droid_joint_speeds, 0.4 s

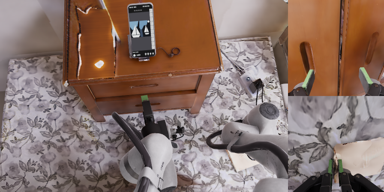R joints -15 11 5 -148 4 154 57, 412 -381 33, -8 6 -100, -93 -35 5, 9. L joints 38 -36 -76 -142 80 158 -40, 496 18 300, 92 18 -34, -33 -7 -94, 85. Camera 147 -17 1348, 34 4 -94, -1 -100 -4

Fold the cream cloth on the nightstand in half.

[0.00, 0.00, 0.00, 0.00, 0.00, 0.00, 0.00, 1.00, 0.00, 0.00, 0.00, 0.00, 0.00, 0.00, 0.00, 0.00]
